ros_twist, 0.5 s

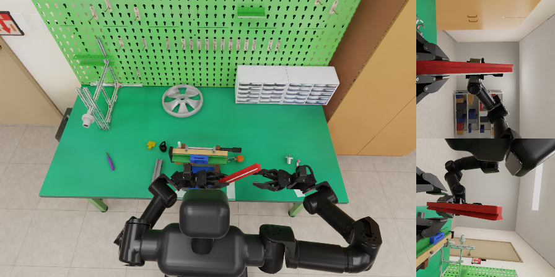R 303 -212 411, 1 100 9, 100 -2 7, 40. L 310 -90 362, -1 -99 14, -100 1 -2, 25. Camera -151 -29 1428, 54 2 -84, 4 -100 0

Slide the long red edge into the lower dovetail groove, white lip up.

right_twist: {linear: {x: 0.000, y: 0.000, z: 0.000}, angular: {x: 0.00, y: 0.00, z: 0.00}}
right_gripper: {position: 0.040}
left_twist: {linear: {x: 0.019, y: 0.068, z: -0.009}, angular: {x: 0.36, y: 0.58, z: 0.20}}
left_gripper: {position: 0.011}
